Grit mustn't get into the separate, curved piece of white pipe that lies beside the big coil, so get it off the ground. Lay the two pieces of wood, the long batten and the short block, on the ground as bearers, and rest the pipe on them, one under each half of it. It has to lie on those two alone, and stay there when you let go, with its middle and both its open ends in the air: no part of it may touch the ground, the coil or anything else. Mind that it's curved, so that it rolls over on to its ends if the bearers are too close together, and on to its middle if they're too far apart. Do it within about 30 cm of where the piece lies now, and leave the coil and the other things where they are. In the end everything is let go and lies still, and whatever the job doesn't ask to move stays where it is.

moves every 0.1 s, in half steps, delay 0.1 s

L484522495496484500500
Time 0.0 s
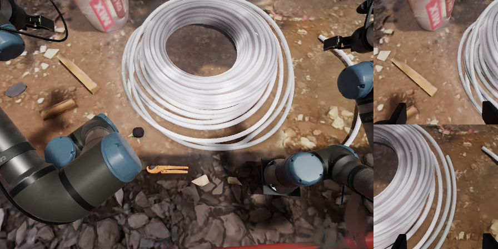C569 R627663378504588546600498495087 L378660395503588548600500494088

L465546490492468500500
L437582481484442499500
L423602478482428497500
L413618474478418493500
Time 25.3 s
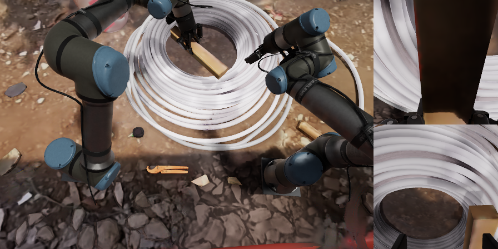C569 R566700400471591530429500430087 L515725423531590469572499570043

R435496527 L615494486
R455498520 L586496490
R465498516502500502500 L570496493
R482500507 L536498496
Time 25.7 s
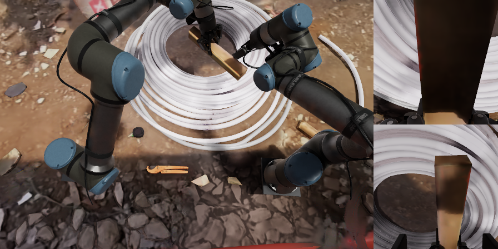C569 R555700405470590531428501430087 L535724421531590468572500570043

R492500504 L518498497
hold
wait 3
R490526508
R481552517
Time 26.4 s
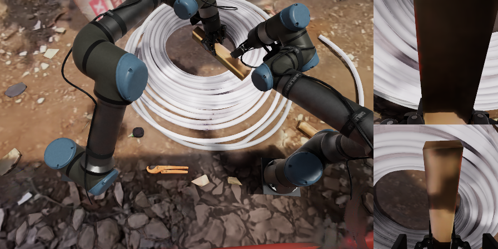C569 R553700406470590532428501430087 L538724421531590468572500570043

R471582527498500498500
R470592532
R469590530
R471580525498500498500
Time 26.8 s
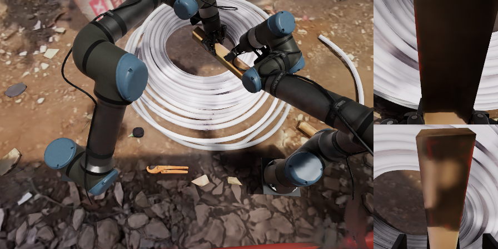C569 R548713411470590531428501430087 L538724421531590468572500570043

R479558519
R483546515
R490520508
R496510504
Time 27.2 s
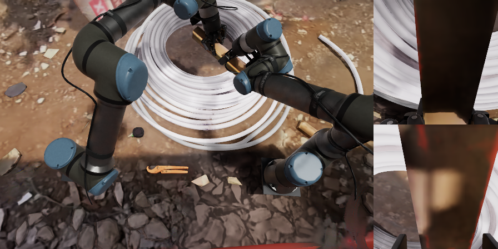C569 R545724414471591531428501430087 L538724421531590468572500570043

hold
hold
hold
R500500498498500500460
R500500498498500500460
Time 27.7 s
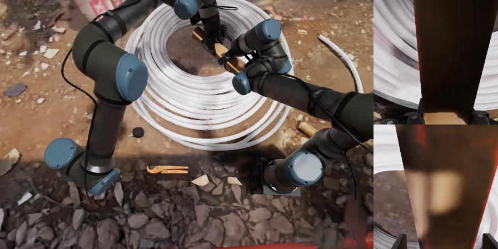C569 R544724414471591531428501430087 L538724421531590468572500570043

R500498500498500500460
R498498502500500500460
R500498502500500500460
R500500500500500500460
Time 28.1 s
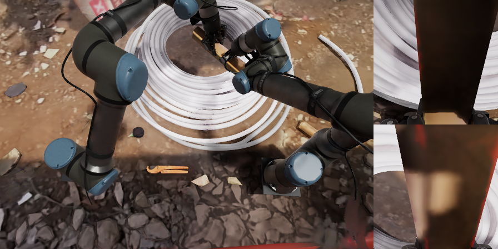C569 R544724414471591530428500430047 L538724421531590468572500570043

R500498500500500500460
R500498500500500500460
hold
hold
L498500500500502502540
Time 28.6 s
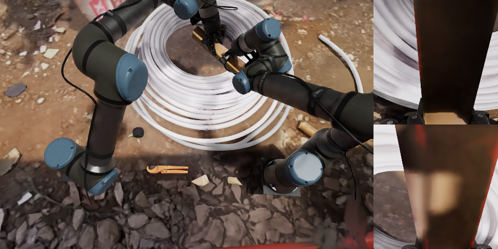C569 R544724414471591530428500430047 L538724421531590468572500570043

L498500500500502502540
L492482506500502500540
L487466515500500500539
L469430526500500500527
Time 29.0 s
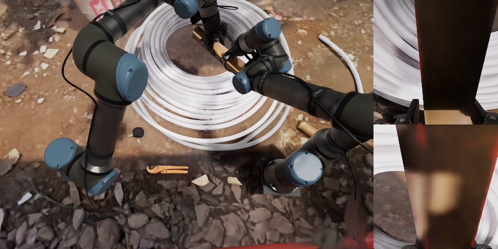C569 R544724414471591530428500430047 L538722421530590468572500569067

R500498500 L457408530502500502514
R528500509500508500490 L435402523504500504500
R557502517500514500490 L421406516506500506500
R604508529500526500490 L402424499508500508500
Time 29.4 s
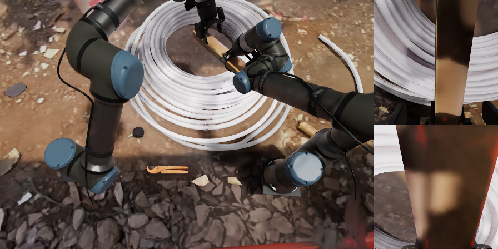C569 R547724415472591530427500432046 L530707425529591469572500569088

R624512534500530500490 L391436489510500509500
R644514539500536500490 L384458472511500511500
R644512541502536500490 L382466468513500511500
R648514543502538500490 L380478462513500513500
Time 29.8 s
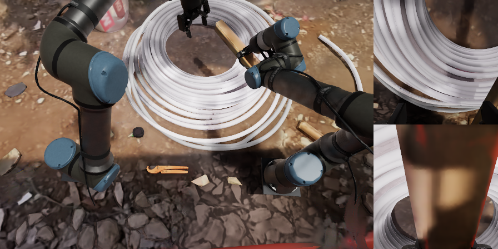C569 R569725422478591535415500447046 L511696422524594475572500569088

R646516541500538500490 L380478462513500513500
R648516541498538502490 L380480462513500513500
R646512543500536502490 L380480460513500511500
R646512543500536500490 L380478460515500511500
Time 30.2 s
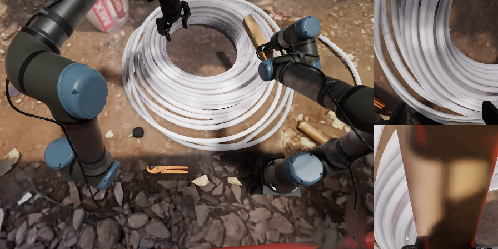C569 R596728429487591540405500468046 L489692415516597482572501569088

R644514543500536500490 L380478460513500513500
R646514543500538500490 L382478462513500513500
R648516543500538500490 L380480462513500513500
R646512543502538500490 L384480462513500511500
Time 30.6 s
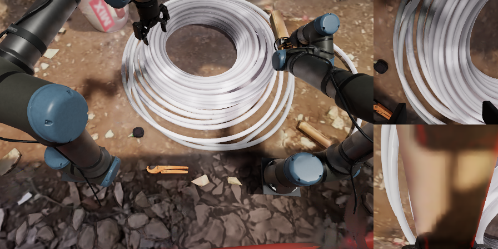C569 R622730436496591542400500491046 L468689407509599490572501570088

R646514543500536500490 L388480463513500511500
R646514541500536500490 L406484471510500509500
R646514541500536500490 L421486474508500510500
R646514541500538500490 L443490483506500508500
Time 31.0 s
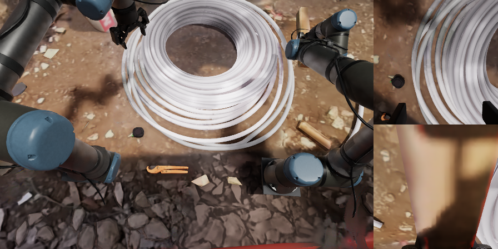C569 R649732444506591542401500514046 L450685401502600498572500570088

R646516541500538500490 L455492486504500506500
R642520539500536500490 L478498495
R634524535500534500490 L488500499
R608530531500526500490
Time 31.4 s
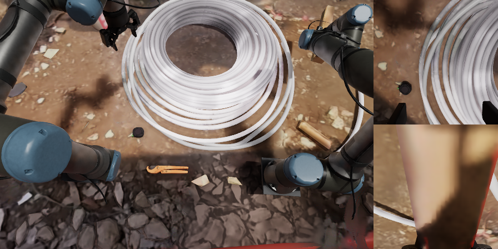C569 R674735451515590540407500536046 L443684399500600500572500570088

R585534524500522500490
R555570513500512500490
R539600510500510500490
R518636505
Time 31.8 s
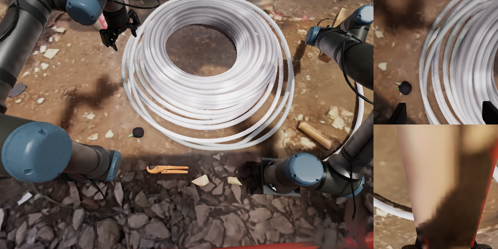C569 R689743455520590538412499547046 L443684399500600500572500570088

R510646502
R504638498
R500622498
R498588498
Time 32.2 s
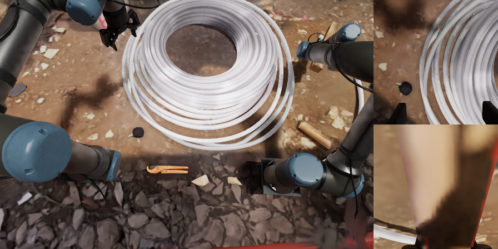C569 R691767456521590538413500549046 L442684399499600500572500570088

R498566498
R498532498
R498516498
hold
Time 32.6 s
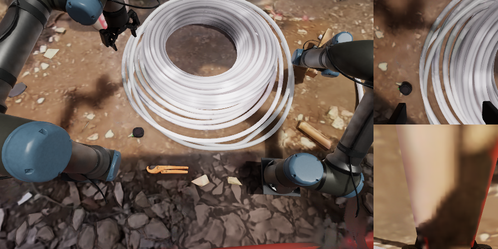C569 R691777456521590538413500549046 L442684399499600500572500570088

hold
R500524500
R500546500
R500568500498502500490
R500566502
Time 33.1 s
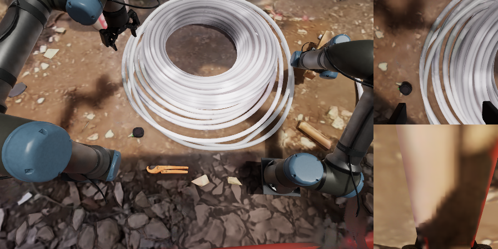C569 R691782455520590537413500549046 L442684399499600500572500570088

R500560502498502502490
R500552502
R500540502
R500532502498500500490
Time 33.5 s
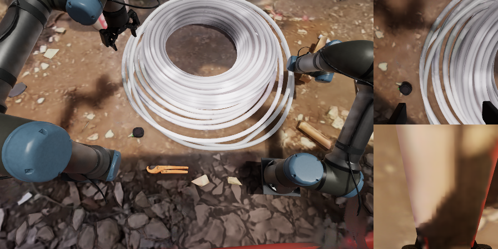C569 R691793456520591536413499549046 L442684399499600500572500570088

R500516502
R502506502
hold
hold
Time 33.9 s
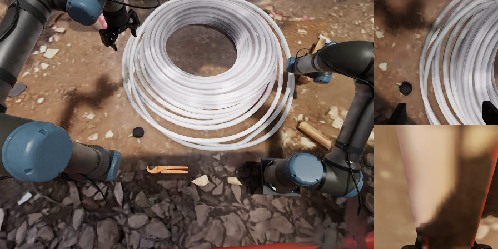C569 R691796456520591536413500549046 L442684399499600500572500570088

R500504500
R500506500
R500504500
R500500500
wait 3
R500500500500500500528
R500500500500500500528
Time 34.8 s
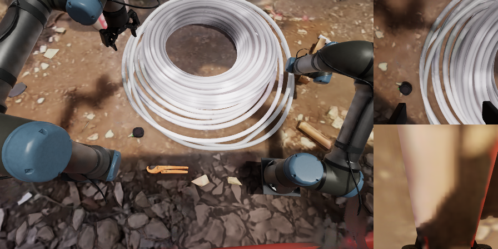C569 R691796456520591536413500549046 L442684399499600500572500570088

R496474492500500500528
R491448482500500500523
R491420482500500500511
R496412492
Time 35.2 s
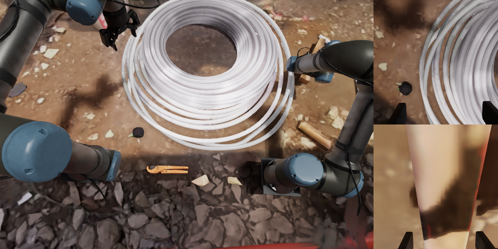C569 R690790454520591536413500549074 L442684399499600500572500570088

R512420493498498500500
R527436487496498502500
R558460453490494504500
R581468428488492509500
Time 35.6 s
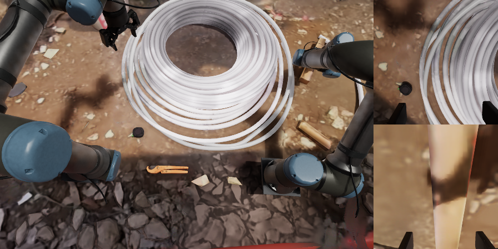C569 R693778452519592534413500548074 L442684399499600500572500570088

R595480399484488509500
R595488393482488509500
R595492389482488507500
R597494389482488509500
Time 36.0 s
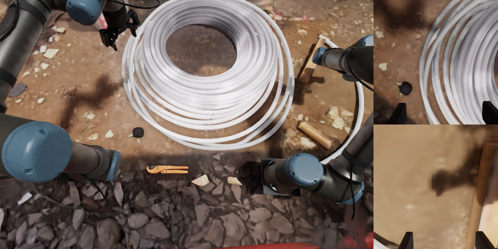C569 R709774435512596526409500542074 L442684399499600500572500570088

R597492391482488509500
R597492391482488507500
R597492391482488507500
R597492391482488507500
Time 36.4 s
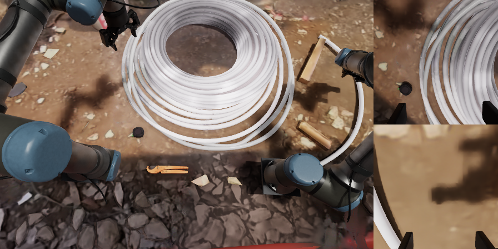C569 R726773415506599515407500536074 L442684399499600500572500570088

R595498393482488507500
R593510391480490505500
R578530410484492505500
R563542429488492503500
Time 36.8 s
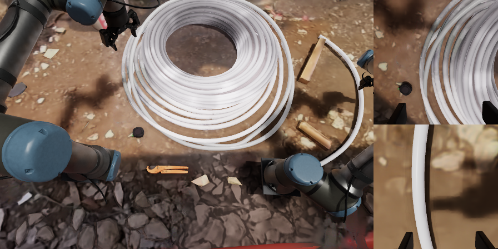C569 R743773396501600504404500529074 L442684399499600500572500570088

R532552460494496502500
R515548479
R502530498
R502514498
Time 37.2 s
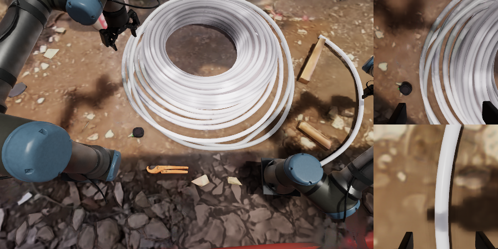C569 R749780389500600500404500527074 L442684399499600500572500570088

R500504498
R500504498
R500504500
R500504500
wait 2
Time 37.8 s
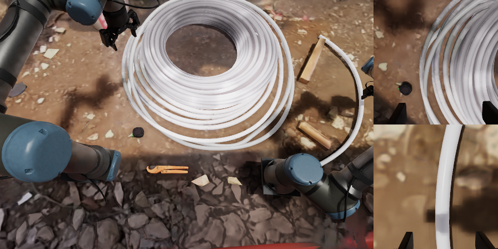C569 R749781389500600500404500527074 L442684399499600500572500570088

hold
hold
R500524500500498500487
R498548500500498500487
R498566498498498500488
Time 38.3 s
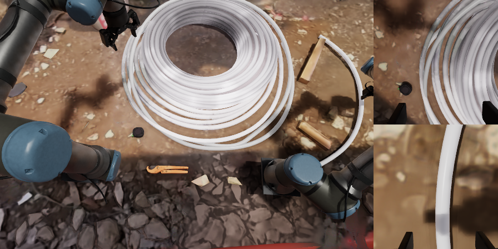C569 R749783389500600500404500526068 L442684399499600500572500570088

R498566496
R498554498
R500542500
R500520500
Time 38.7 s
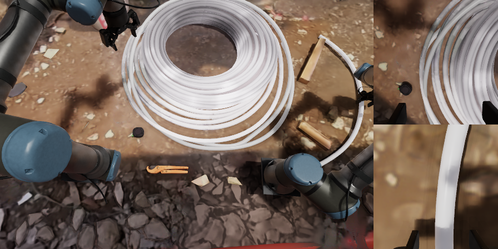C569 R749794388500600499403500526062 L442684399499600500572500570088

R500508500
hold
hold
R500498502500500500460
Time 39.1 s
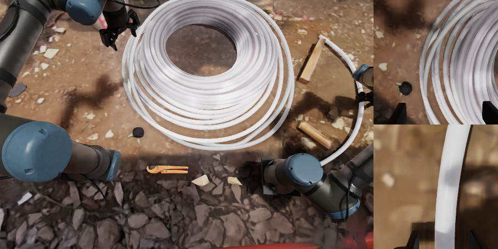C569 R749796388500600499403500526062 L442684399499600500572500570088

R500498502500500500460
R500498500500500500460
R498498500500500500460
R500498500500500500468
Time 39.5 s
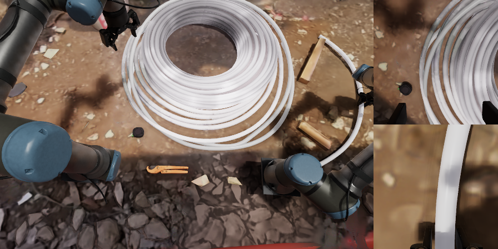C569 R749796389500600499403500526029 L442684399499600500572500570088

R500498500500500500474
R500498500500500500474
R500498500500500500474
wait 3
R500474500
R500448500
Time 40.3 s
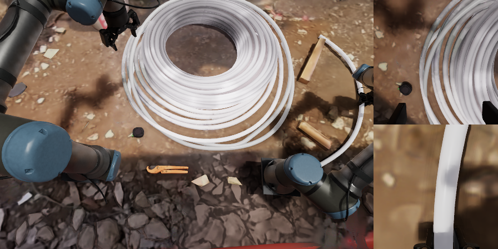C569 R749795389500600499403500526026 L442684399499600500572500570088

R498418502
R494408504
R475412521502496500490
R460422538502494502490
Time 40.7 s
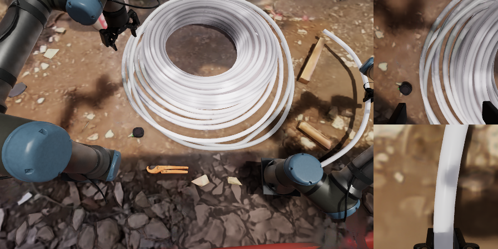C569 R748782389500600499403500526026 L442684399499600500572500570088

R439454557504490502490
R431476563504488504490
R425496572504486504490
R425498572504486504490
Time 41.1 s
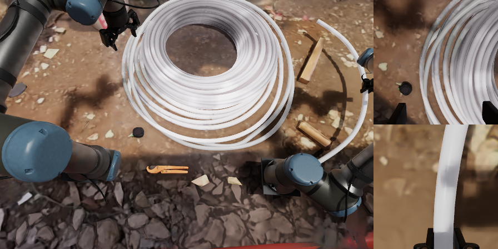C569 R738773399499600502402498520026 L442684399499600500572500570088

R423502570502488504490
R423504570504488504490
R431518563502488504490
R439532557504488502490
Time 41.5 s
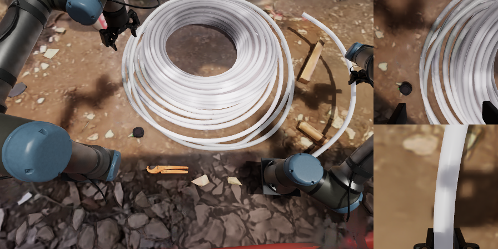C569 R725773412496600503401496512026 L442684399499600500572500570088

R462544534502494502490
R481546517
R496532500
R498518500
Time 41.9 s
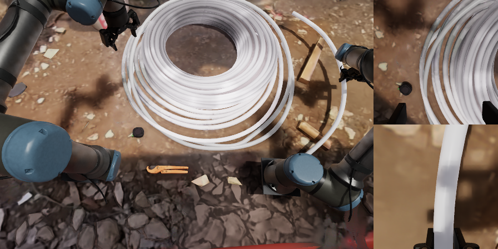C569 R718779418495600505400495508026 L442684399499600500572500570088

R498506498
R498504500
R498504500
R498504500
R498504500
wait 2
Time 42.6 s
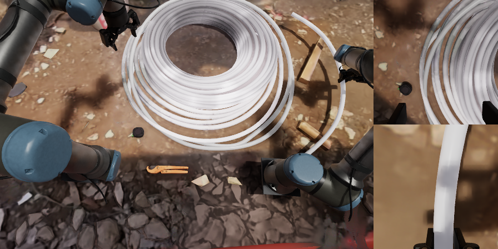C569 R718781417495600505400495508026 L442684399499600500572500570088

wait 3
R500514500
R500528502498498498490
R500538502
R500534502
R500526504
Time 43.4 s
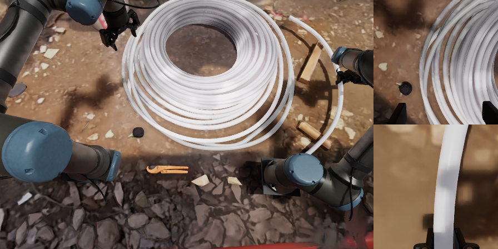C569 R718786417495600504400495507026 L442684399499600500572500570088

R500520504
R500512502
R502504502
hold
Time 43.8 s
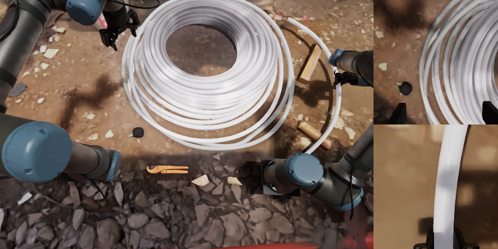C569 R718789418496600504400495507026 L442684399499600500572500570088

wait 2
R502500500
R502504500
hold
R502504500
R500500500
hold
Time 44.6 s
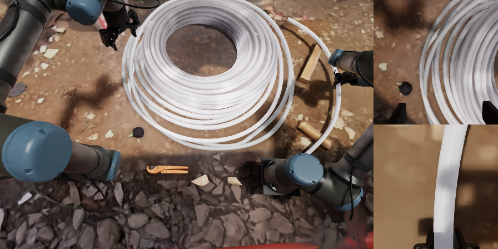C569 R718790418496600504400495507026 L442684399499600500572500570088

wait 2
R500498500500500500540
R500498500500500500540
R500498500500500500540
R500498500500500500540
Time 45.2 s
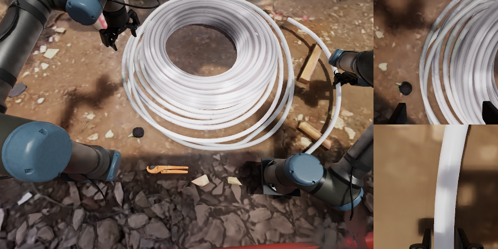C569 R718790418496600504400495507039 L442684399499600500572500570088

R500472500500500500540
R500446500500500500530
R490402498500500500517
R482380499500500500505
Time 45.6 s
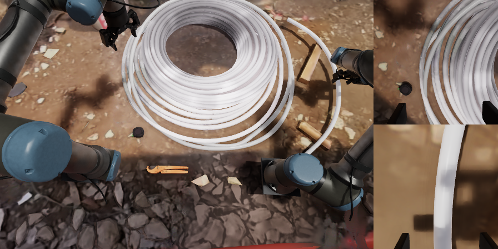C569 R718784418496600503400495507084 L442684399499600500572500570088

R462362496
R452368492
R433376487
R427384486
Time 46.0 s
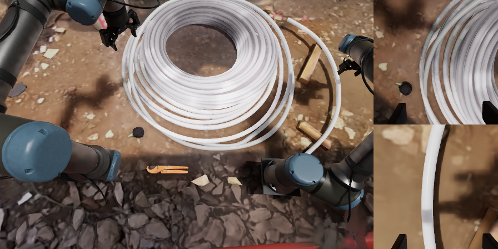C569 R711761417496600503400495507087 L442684399499600500572500570088

R427402486
R437416487
R454442492
R466456494
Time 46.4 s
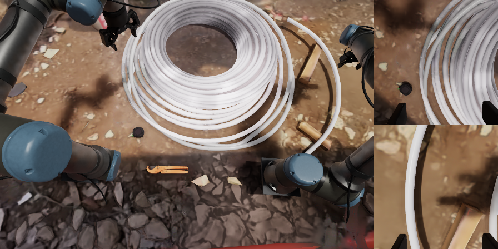C569 R699744414496600504400495507087 L442684399499600500572500570088

R482480497
R492492498
hold
hold
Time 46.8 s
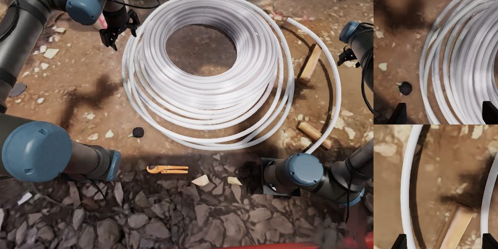C569 R696740414496600504400495507087 L442684399499600500572500570088

hold
hold
hold
hold
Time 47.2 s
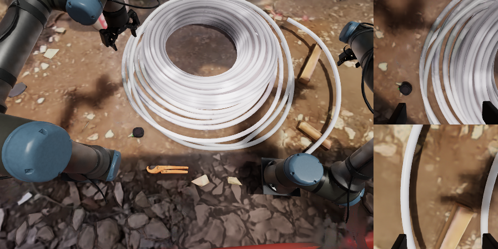C569 R696740414496600504400495507087 L442684399499600500572500570088

hold
hold
hold
hold
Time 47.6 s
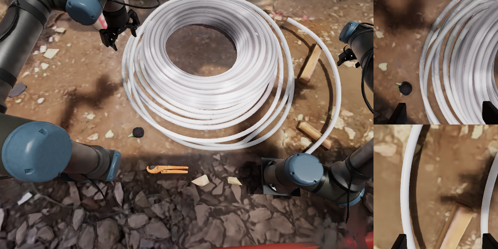C569 R696740414496600504400495507087 L442684399499600500572500570088

hold
hold
hold
hold
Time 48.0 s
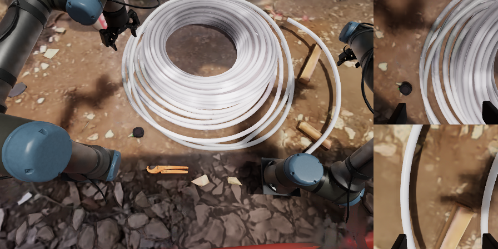C569 R696740414496600504400495507087 L442684399499600500572500570088

done
